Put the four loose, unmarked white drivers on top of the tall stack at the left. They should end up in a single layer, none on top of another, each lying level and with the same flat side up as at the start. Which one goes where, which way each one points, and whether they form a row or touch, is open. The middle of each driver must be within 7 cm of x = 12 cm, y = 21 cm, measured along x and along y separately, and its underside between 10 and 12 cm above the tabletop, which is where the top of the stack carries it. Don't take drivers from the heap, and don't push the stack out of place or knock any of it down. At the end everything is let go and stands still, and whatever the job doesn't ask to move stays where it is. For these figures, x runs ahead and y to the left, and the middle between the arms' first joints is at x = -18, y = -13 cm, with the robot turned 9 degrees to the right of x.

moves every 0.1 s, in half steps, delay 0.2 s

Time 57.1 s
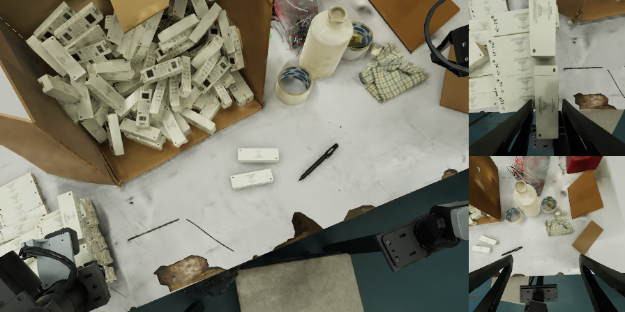C571 R590615337482588544593501536098 L436660246489595530593499537045

L494428508505504504500
L497432507505510504500
L509438515505524504500
L522446525505538502500
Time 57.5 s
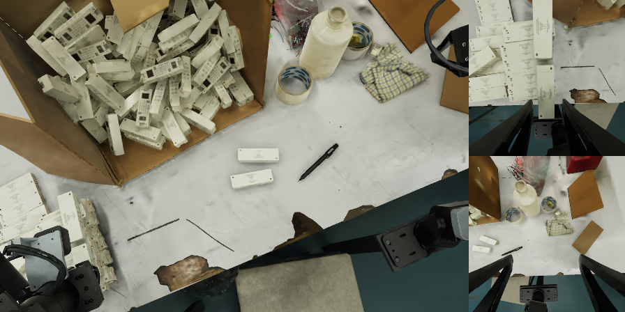C571 R590615337482588544593501536098 L436651245490595530593499536045

L542466538506546501500
L559484548506550501500
L569496553505550498500
L567502552505546498500
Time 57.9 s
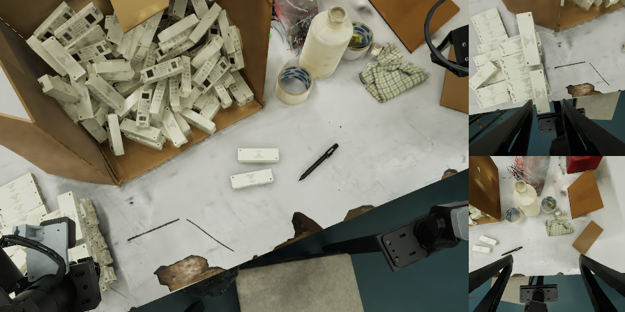C571 R590615337482588544593501536098 L442646249496595531599500515045

L568508550503542497500
L569512546502542496500
L570518544500540496500
L568520544500538496500
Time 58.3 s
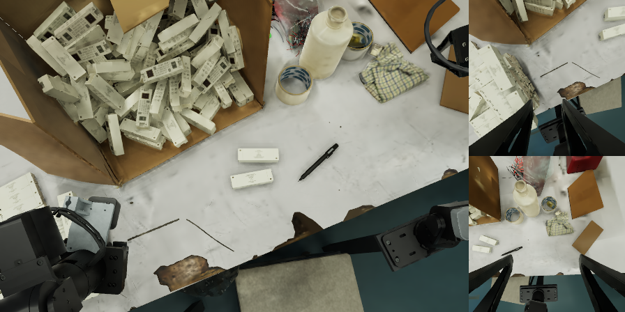C571 R590615337482588544593501536098 L451646257502594533599501490045

L569520542500540496505
L570520540498540495505
L572520541497542497500
L573516542498544495500
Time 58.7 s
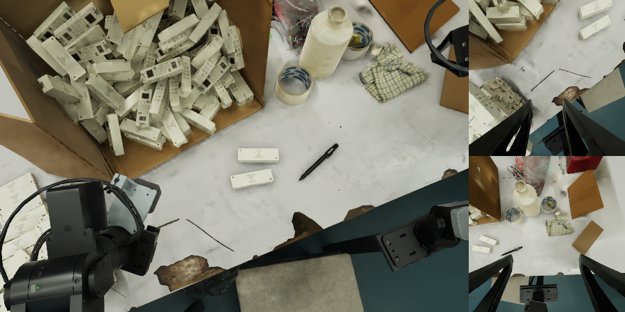C571 R590615337482588544593501536098 L461650265510594532595501467048

L573512543500546496500
L572504550504546495500
L572498554507548494500
L574496555507548494500
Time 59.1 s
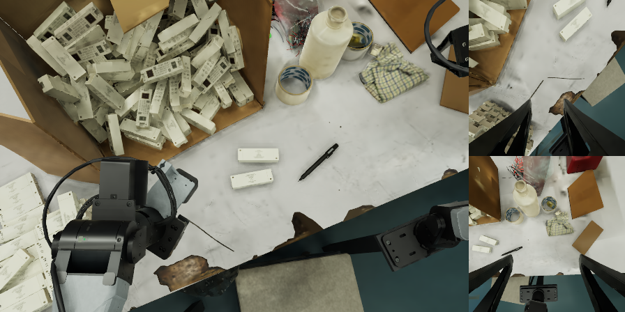C571 R590615337482588544593501536098 L472655271517595525584499446049

L575498553505548494500
L577498554505548494500
L577500554505550494505
L578500555505550494505
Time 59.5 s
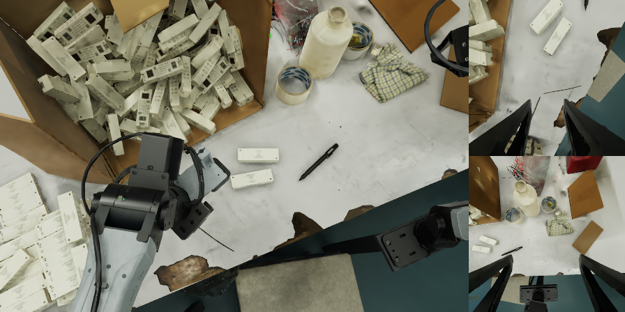C571 R590615337482588544593501536098 L483659280523595519567498426049

L578500555505550494500
L579500553506550492500
L577502552506552492500
L575504549506552492500
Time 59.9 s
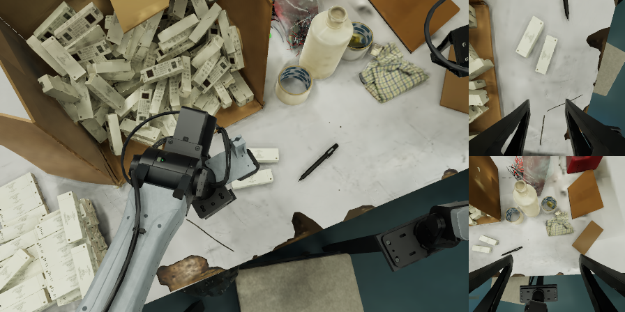C571 R590615337482588544593501536098 L493662287527595512550497413054

L555498533505538494500
L544506524503530493500
L539512522503526493500
L538520519501524494500
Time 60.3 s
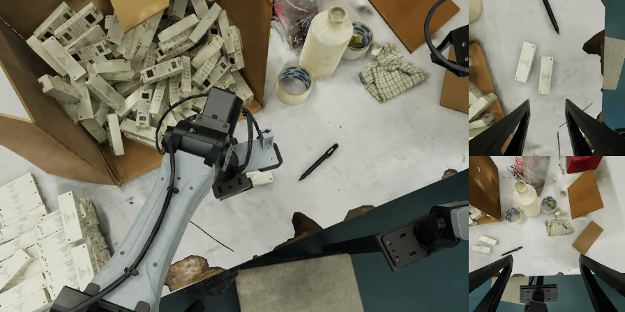C571 R590615337482588544593501536098 L501665294530595508529499404054

L530512516501518494500
L525506513503512493500
L520504513504506491500
L518508508501504492500
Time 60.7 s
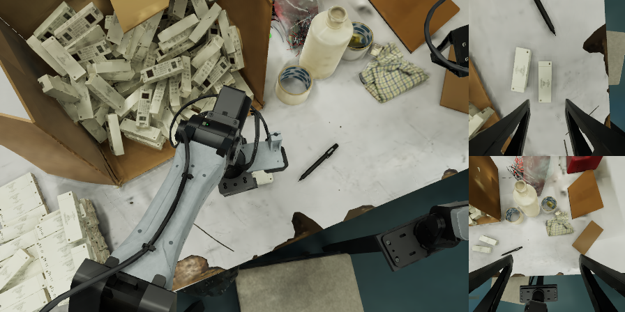C571 R590615337482588544593501536098 L504669296530595504520498402054

L515516500498504495500
L512522497495504496500
L512524492495504496500
L512524492495504496500
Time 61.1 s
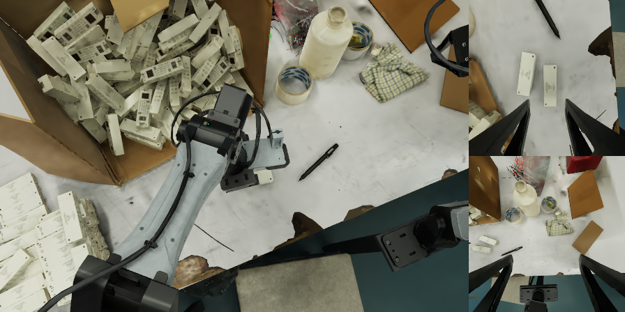C571 R590615337482588544593501536098 L505670298531595507519501402054

L512520492495504496500
L510514493495504496500
L510510493495504496500
L510508493495502496500
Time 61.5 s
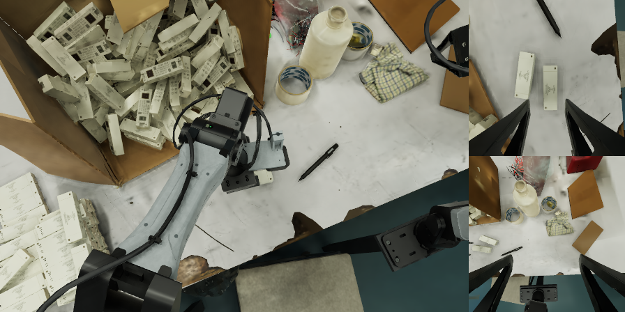C571 R590615337482588544593501536098 L505673298531595507519501402054

L510506493495502496500
L510508493495502496500
L510506493495502496500
L507504494
L503500497
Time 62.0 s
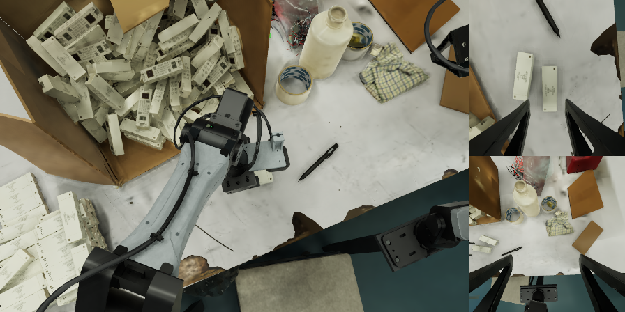C571 R590615337482588544593501536098 L506673297532595505519499402054

hold
hold
hold
hold
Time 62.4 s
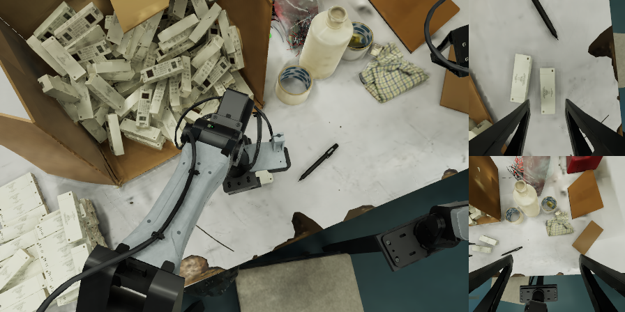C571 R590615337482588544593501536098 L507674297534594504518498402054

L498518499
L498534499
L499532497
L497530497
L500526500
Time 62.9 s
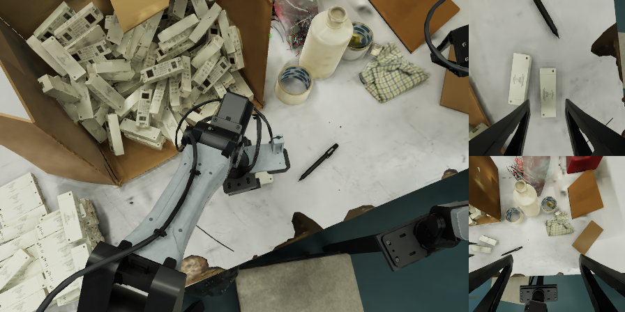C571 R590615337482588544593501536098 L507677297534594504518498402054

L500526500
L498520499
L500516500
L501514503
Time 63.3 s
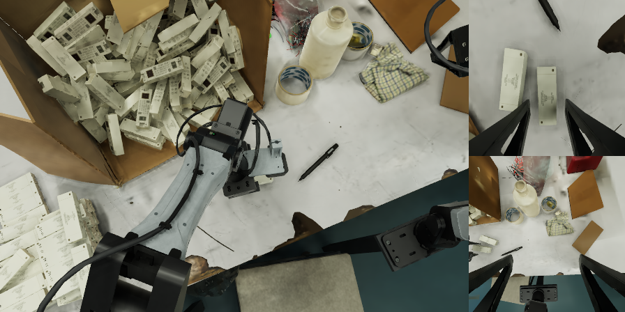C571 R590615337482588544593501536098 L507682296533594504518497402054

L499518502
L500520500
L500520500
L500512500
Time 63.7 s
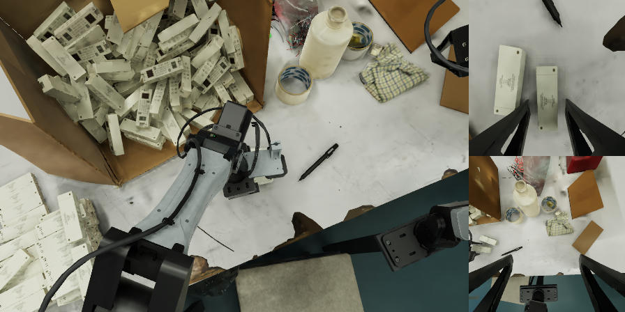C571 R590615337482588544593501536098 L507684296534594504518498402054

L500506500
hold
hold
hold
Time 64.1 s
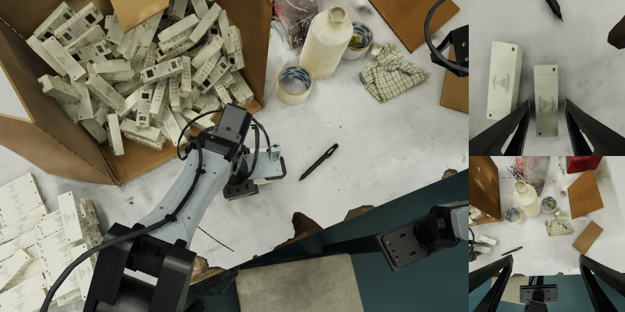C571 R590615337482588544593501536098 L507686296533594504518497402054

hold
L499500502500498500463
L499500502500498500463
L499500502500498500483
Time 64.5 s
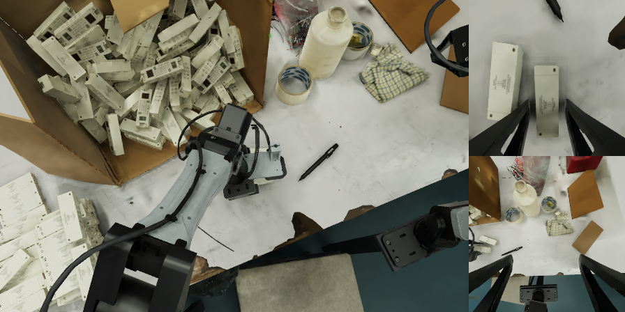C571 R590615337482588544593501536098 L507686296534594504518498402035

L499500502500498500491
L500500500500498500491
L500500500500498500491
L498486499
L498470499
L499440502
L501412507
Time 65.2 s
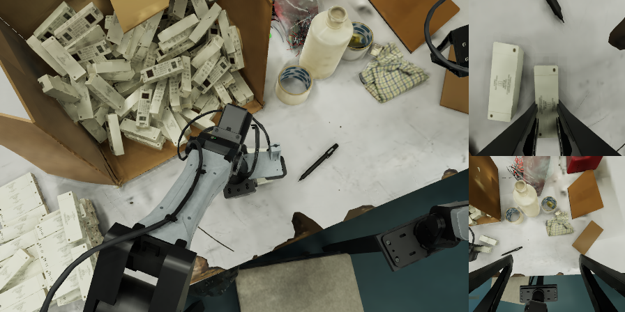C571 R590615337482588544593501536098 L507686296534594504518498402027

L504416520510500498490
L507428527518500495490
L505446522515500496490
L503454517512500497490
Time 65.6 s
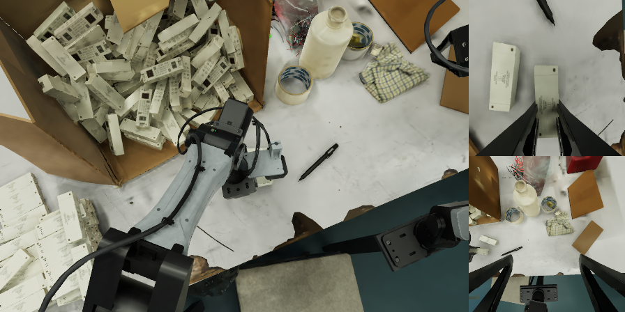C571 R590615337482588544593501536098 L506681295532595499518493402027

L503456517512500497490
L503456517512500497490
L504460515512500497490
L502474510507500499490
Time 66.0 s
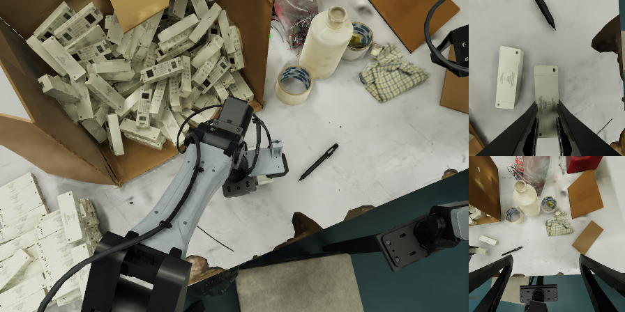C571 R590615337482588544593501536098 L507678296533594502518495402027

L500490504
hold
L498504499
L498504499
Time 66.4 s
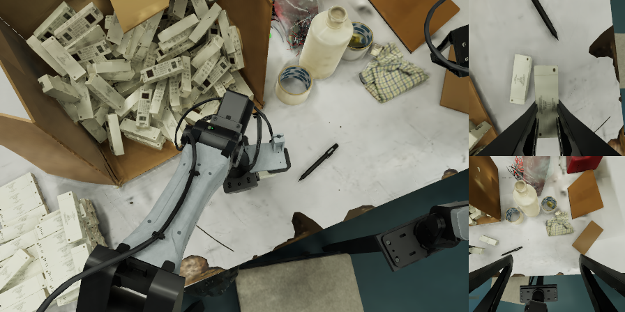C571 R590615337482588544593501536098 L507674297534594505518498402027

L498504499
L498504499
L498504499
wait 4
L475494491500486500490
L453486483500474500490
L432476470498462499490
L417468476500454500490
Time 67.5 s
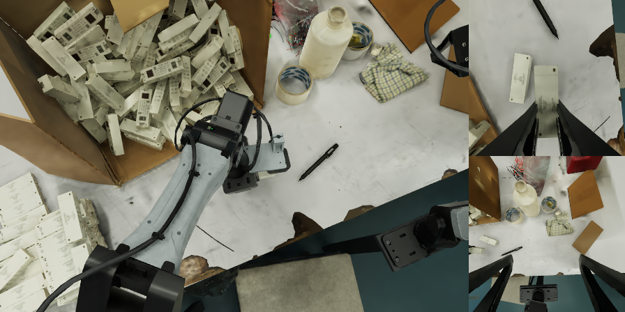C571 R590615337482588544593501536098 L506674296533594505520498402027

L412470476500450500490
L414476472498450499490
L413480470498450499490
L414480468497450501490
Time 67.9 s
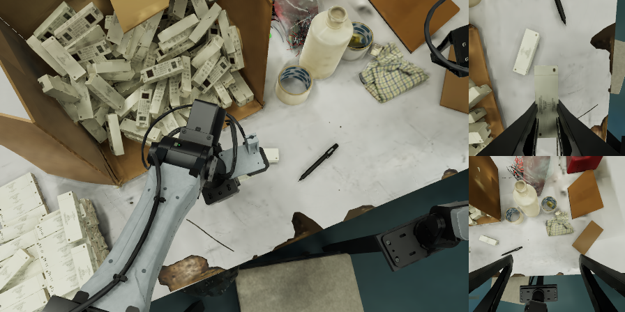C571 R590615337482588544593501536098 L495668292532594513539499408027

L414480466496450500490
L414480466496450500490
L414482466496450500490
L415484464496450500490
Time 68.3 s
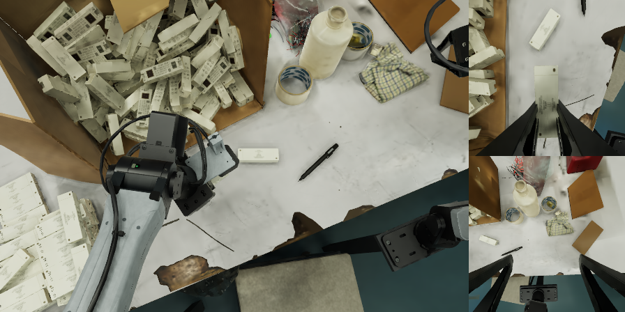C571 R590615337482588544593501536098 L482663288528594521560500420027

L417484465496452500490
L417484465496452498490
L417484465496452498490
L418486463496452498490
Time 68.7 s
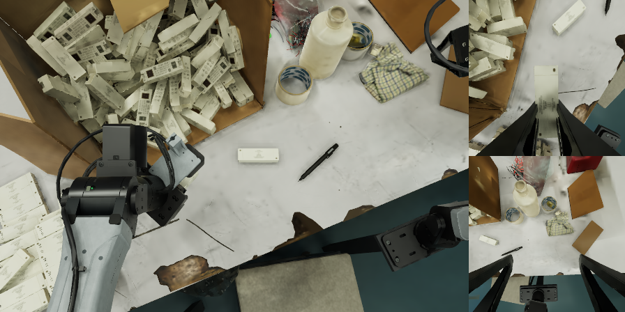C571 R590615337482588544593501536098 L469658284522594527578500437027

L418486463496452500490
L420484464496452500490
L419482466498452499490
L416476471500452500490
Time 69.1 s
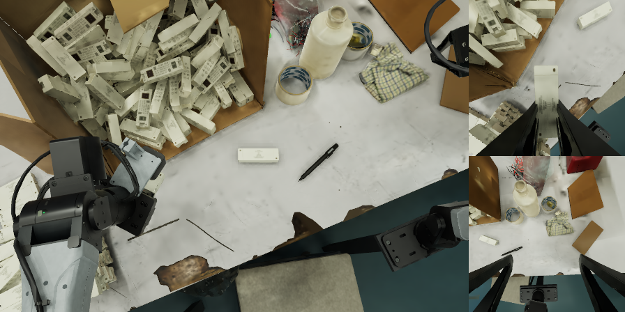C571 R590615337482588544593501536098 L457654279515594530591499458027

L416472473502452501490
L415472475504452502490
L413476474504454502490
L412478472502454501490
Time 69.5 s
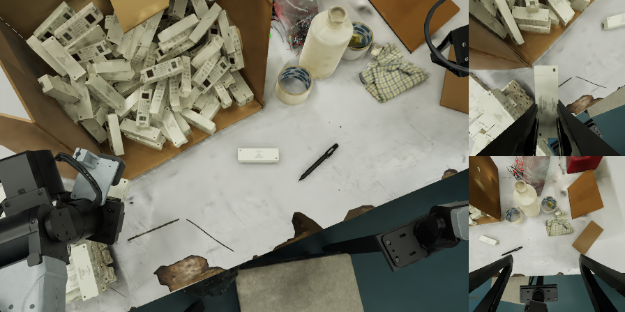C571 R590615337482588544593501536098 L443650273507595532599498485027

L412482472501454503490
L412488472501454503490
L413494470500452500490
L410500471498452499490
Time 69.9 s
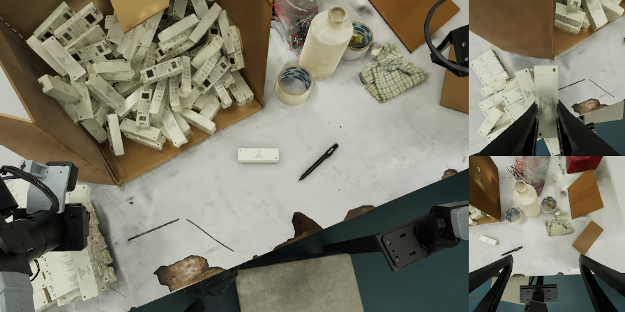C571 R590615337482588544593501536098 L431647269499594534600499506027

L421516476498458499490
L431530478498464499490
L456528485498474499490
L478544486495484496490
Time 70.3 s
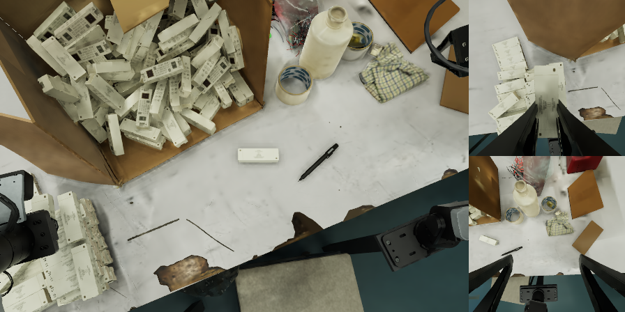C571 R590615337482588544593501536098 L419646265490594534596500528027

L490556489494490493490
L492560488494492493490
L494548489494494495490
L496544489494494495490
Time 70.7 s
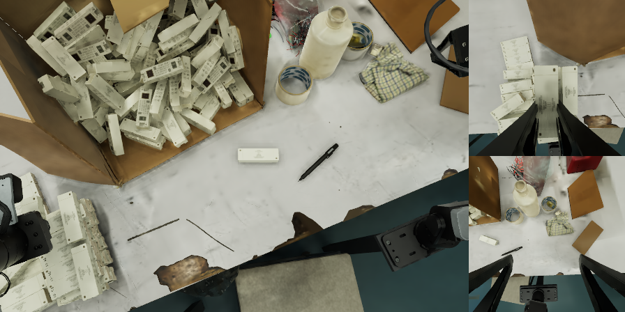C571 R590615337482588544593501536098 L415650265487593534594500534027

L493542490495494496490
L496544489494494495490
L497544488494494495490
L496542489494494495490
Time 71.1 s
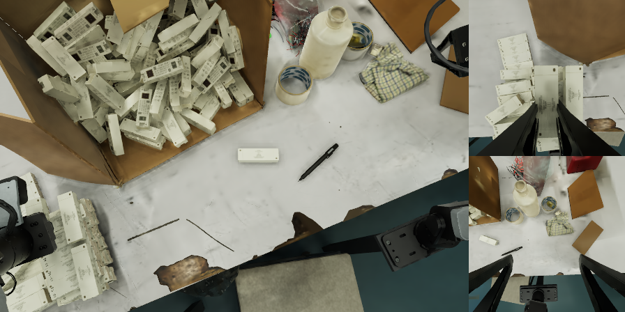C571 R590615337482588544593501536098 L415653265487593534594500534027

L496542489494494495490
L496538489495494496490
L499534488495494496490
L499528488495494496490
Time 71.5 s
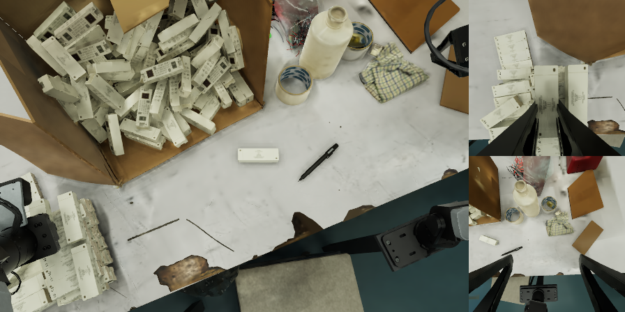C571 R590615337482588544593501536098 L415656265487593534594500534027

L497524488495494496490
L496522489495494496490
L496522489495494496490
L497518492495496496490
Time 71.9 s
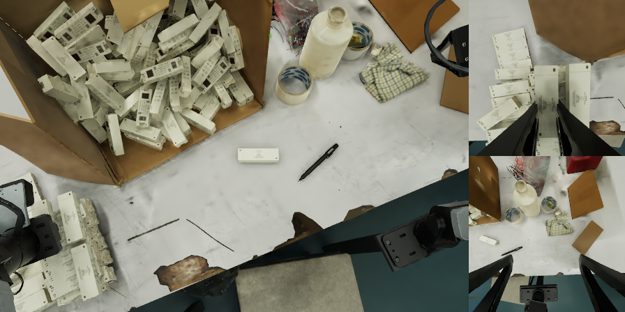C571 R590615337482588544593501536098 L415658265488594533594500534027

L498514495
L499506497
hold
hold
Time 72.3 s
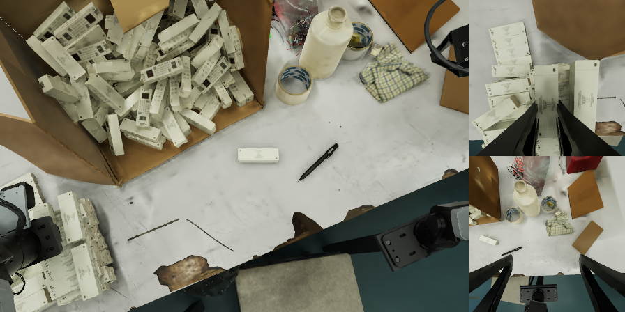C571 R590615337482588544593501536098 L414660264489594531593499536027

L499502497500500500519
L499502497500500500519
L500502500500500500513
hold
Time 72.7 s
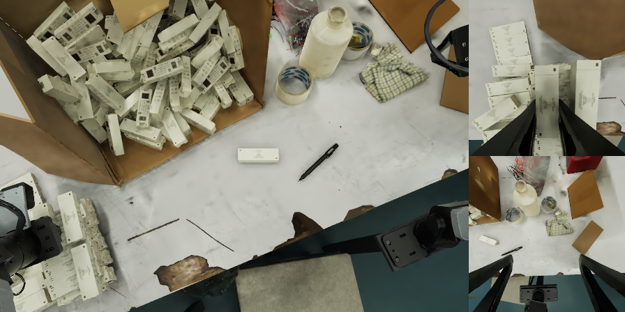C571 R590615337482588544593501536098 L414660264489594531593499537044

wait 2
L502480501
L502460501
L498440504
L491422511506500505500
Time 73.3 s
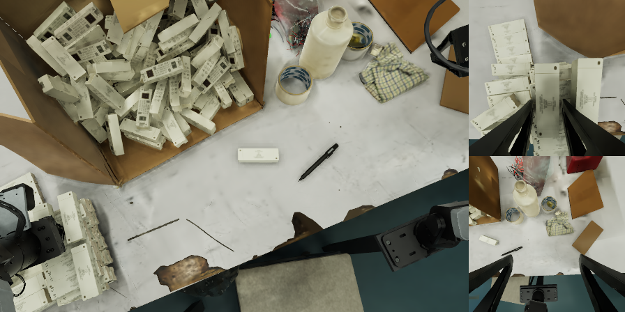C571 R590615337482588544593501536098 L416660262491595529593498537045

L492422512506506505500
L495424511505512504500
L514436522505528504500
L533448530505542504500
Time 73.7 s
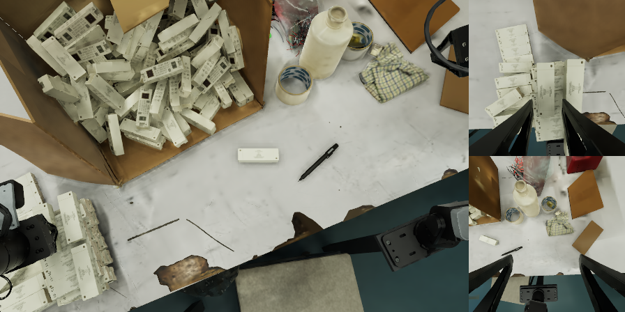C571 R590615337482588544593501536098 L415651263491595529593498536045

L556470541505550502500
L574486551508554501500
L582494552509552500506
L586500547507550499506
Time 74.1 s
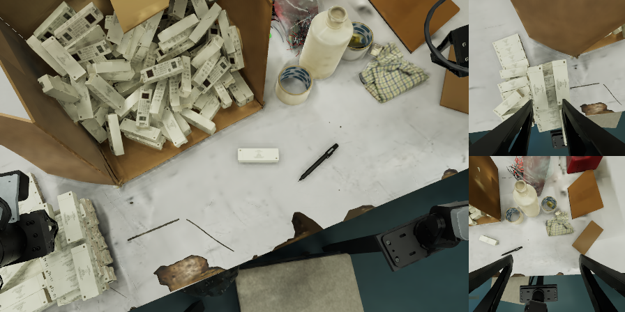C571 R590615337482588544593501536098 L421646266495595530599500517045

L588504544505548498500
L589504542507548499500
L589504542507548499500
L589506540506548496500
